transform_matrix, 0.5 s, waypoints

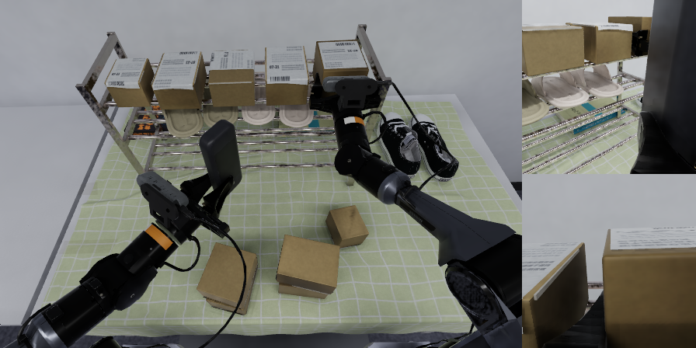R 528 -154 360, 100 1 9, 1 -100 -1, 89. L 276 92 337, 80 -61 -1, -61 -80 0, 24. Camera -5 7 749, 58 3 -82, 0 -100 -3
right matrix: -0.088 0.011 0.996 0.528 -0.006 -1.000 0.010 -0.154 0.996 -0.005 0.088 0.360; gripper: 0.089
left matrix: 0.006 -0.606 0.796 0.276 -0.005 -0.796 -0.606 0.092 1.000 0.000 -0.008 0.337; gripper: 0.024

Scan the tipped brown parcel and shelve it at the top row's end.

right matrix: -0.071 0.010 0.997 0.503 -0.008 -1.000 0.010 -0.154 0.997 -0.007 0.071 0.363; gripper: 0.090
left matrix: 0.005 -0.607 0.795 0.276 -0.005 -0.795 -0.607 0.092 1.000 -0.001 -0.007 0.337; gripper: 0.000
